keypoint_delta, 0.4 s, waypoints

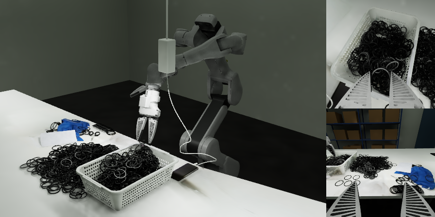R -150 662 2018, -62 38 -69, -74 2 67, 119. L -90 705 1499, -17 90 -41, -92 1 39, 51. Camera 879, 0 34 94, 100 0 0

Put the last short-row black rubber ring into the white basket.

L520510442510498483504498500
